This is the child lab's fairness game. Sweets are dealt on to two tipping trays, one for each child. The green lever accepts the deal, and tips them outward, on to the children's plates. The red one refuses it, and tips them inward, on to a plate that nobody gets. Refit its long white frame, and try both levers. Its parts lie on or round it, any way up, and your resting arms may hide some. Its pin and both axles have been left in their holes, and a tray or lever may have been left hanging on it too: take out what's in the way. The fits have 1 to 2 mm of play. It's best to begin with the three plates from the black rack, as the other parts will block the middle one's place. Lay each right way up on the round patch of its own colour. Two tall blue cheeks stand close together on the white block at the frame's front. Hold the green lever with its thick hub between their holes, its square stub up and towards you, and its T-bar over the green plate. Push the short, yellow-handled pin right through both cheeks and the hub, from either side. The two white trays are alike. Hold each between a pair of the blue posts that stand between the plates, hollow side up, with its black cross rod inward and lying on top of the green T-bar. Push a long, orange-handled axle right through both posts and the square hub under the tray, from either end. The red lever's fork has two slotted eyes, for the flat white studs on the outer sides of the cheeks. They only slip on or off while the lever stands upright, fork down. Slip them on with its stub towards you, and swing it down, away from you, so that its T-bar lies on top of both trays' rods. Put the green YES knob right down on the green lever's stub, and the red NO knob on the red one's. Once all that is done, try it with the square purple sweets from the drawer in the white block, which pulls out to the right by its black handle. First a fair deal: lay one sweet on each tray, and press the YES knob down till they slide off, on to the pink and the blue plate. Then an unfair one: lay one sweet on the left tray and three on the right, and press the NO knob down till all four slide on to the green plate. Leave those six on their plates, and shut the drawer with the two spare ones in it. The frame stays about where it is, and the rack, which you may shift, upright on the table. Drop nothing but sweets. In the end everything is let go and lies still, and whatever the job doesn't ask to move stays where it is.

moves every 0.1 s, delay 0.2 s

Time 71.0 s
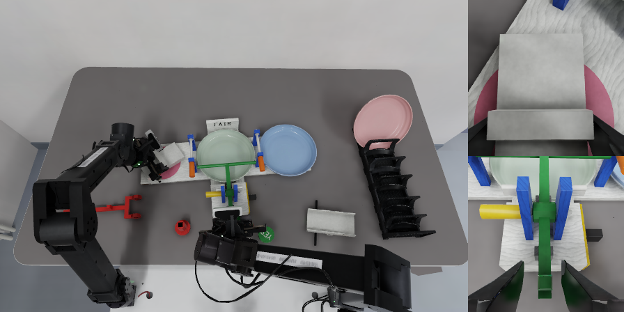C565 R499700299495570571600499507032 L441722350540587529557501418068

L501478500
L501471500
L502471499
L502484497
L501493497
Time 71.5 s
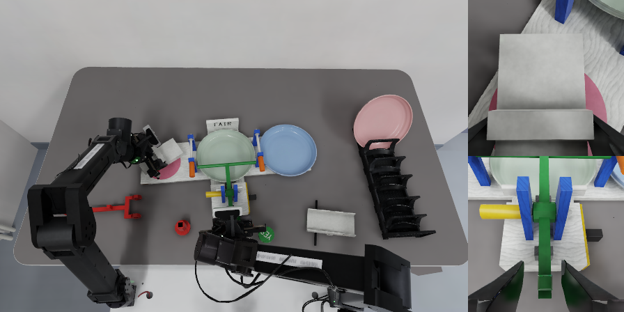C565 R499700299495570571600499507032 L441714351539587530558502418068

L501498498
L501498499
L501498500
L501498500
L501498500
L501498500
L501498500
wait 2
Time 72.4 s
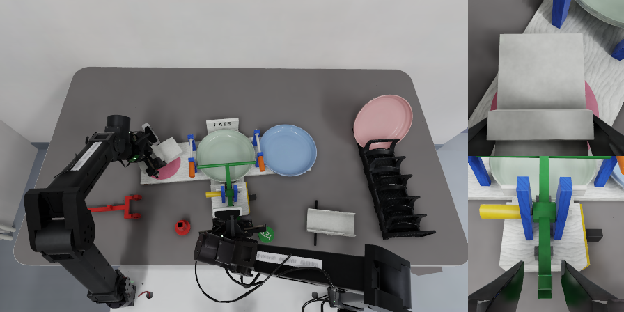C565 R499700299495570571600499507032 L441712350539587529558501418068

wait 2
R500487500 L503485498504502499490
R501473500 L506471496508504500490
R501451500499499500540 L511449493514508500490
R503440500499499499540 L514438491518510501490
R504433499498499498540 L518434488524513501490
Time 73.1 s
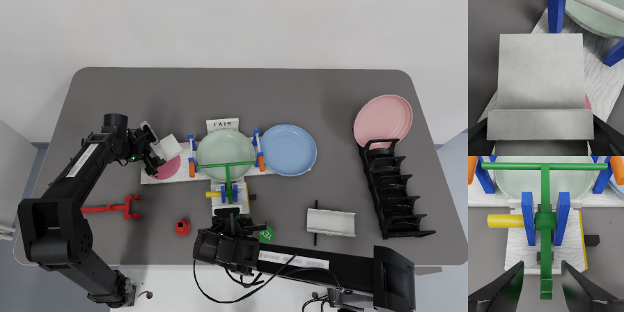C565 R498690299495570571600500507045 L443702349541584536554509416068

R506434498497499496521 L520436487528514502490
R506435498496498497509 L524448485534517503490
R506438499494496498500 L527456486540518503490
R506450506488487508500 L528467486544519504490
R506462512482480516500 L528470488546518504490
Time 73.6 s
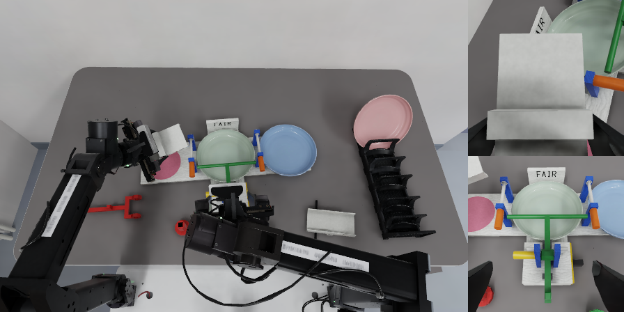C565 R498655300491571570600503509085 L453675340551562559534549419068

R501475516479473523500 L528473487548517503490
R494483515479470527500 L529473486549516503490
R492493514479468529500 L529469485550513502490
R491497513479468530500 L528465484551512501490
R492497513480468531500 L526456483551510499490
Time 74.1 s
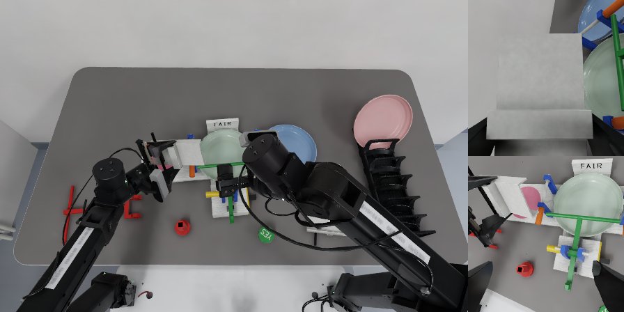C565 R502643309447577536584544532085 L468667331570518570513592463068

R493497513480467532500 L526450482551508498490
R495496512480468532500 L520452484543505497490
R498493511480469532500 L513460486534502497490
R499499505486478527500 L504475493520499498490
R500508501491487521500 L499488499509498498490
